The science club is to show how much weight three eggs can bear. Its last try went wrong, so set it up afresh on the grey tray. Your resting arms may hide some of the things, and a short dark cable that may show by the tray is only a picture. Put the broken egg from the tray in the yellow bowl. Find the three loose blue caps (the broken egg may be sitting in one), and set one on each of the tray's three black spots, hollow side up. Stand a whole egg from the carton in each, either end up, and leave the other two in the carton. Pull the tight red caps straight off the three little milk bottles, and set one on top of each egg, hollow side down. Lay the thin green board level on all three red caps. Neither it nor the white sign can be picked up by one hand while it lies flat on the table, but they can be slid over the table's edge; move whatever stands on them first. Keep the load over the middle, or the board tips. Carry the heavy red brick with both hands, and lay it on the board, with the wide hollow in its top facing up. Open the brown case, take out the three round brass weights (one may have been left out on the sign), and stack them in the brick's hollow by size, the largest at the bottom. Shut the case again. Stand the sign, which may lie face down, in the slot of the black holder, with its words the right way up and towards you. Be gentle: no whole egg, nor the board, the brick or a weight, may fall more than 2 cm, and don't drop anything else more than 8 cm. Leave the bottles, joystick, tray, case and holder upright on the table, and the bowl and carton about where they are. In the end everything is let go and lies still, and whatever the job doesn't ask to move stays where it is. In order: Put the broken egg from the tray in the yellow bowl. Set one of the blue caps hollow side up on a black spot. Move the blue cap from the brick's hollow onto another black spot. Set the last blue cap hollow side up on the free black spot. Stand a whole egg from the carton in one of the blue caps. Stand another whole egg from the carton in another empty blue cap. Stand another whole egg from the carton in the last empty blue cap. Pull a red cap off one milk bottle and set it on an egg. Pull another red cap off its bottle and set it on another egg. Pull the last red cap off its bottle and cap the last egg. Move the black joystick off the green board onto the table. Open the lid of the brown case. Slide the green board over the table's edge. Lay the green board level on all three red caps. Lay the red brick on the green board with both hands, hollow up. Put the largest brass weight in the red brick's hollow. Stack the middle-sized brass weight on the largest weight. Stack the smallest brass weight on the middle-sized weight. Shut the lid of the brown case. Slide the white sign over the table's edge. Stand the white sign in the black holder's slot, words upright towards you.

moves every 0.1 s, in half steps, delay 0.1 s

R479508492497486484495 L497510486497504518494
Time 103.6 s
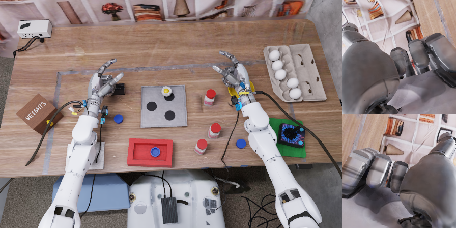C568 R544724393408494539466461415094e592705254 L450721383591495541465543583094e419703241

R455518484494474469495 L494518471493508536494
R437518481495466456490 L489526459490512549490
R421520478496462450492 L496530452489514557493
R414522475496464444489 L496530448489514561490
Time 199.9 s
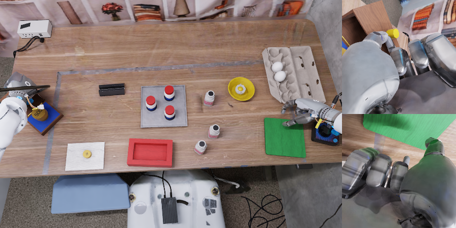C568 R615749343465592483483476405046e629672235 L350729360415553508504492600000e386669233

R502496502 L538492471
L553498462499500490514
L543506467495502482508
L522502474495502458522
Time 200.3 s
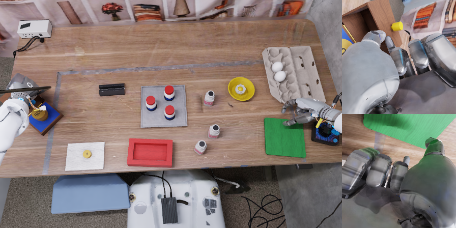C568 R616748344464592484482476404046e628673235 L356729356418557507503492600004e385669231

L518502477493502435517e497490508
L504500478493498433529e500494528
L507500485493498437521
L510506481491498457524
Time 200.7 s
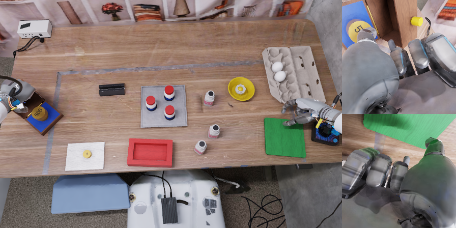C568 R615749344464592484482476404046e628673235 L362730350454589504502497600040e384666233

L516510479490498471516
L515510485493500485508
L504504496
hold
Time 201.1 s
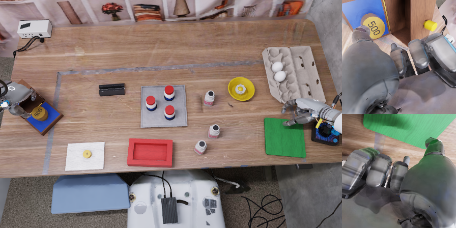C568 R615749344464592484482476404046e628673235 L364732348465594500502501600055e385665237

hold
hold
hold
hold
hold
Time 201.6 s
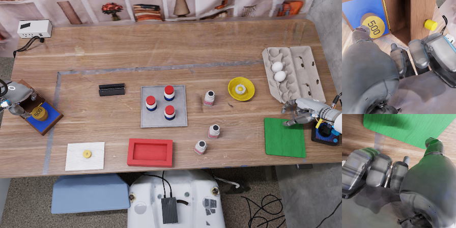C568 R615749344464592484482476404046e628673235 L364731348466594500502501600055e385665237

hold
R500524500
R500548500
R500552500
R500542502
R502520480
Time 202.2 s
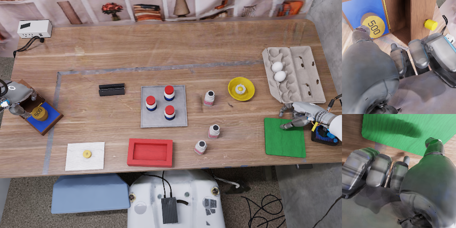C568 R616758343465592483482476405046e627676235 L364731348466594500502501600055e385666238

R502506454
R505500436
R505502432
R505502430
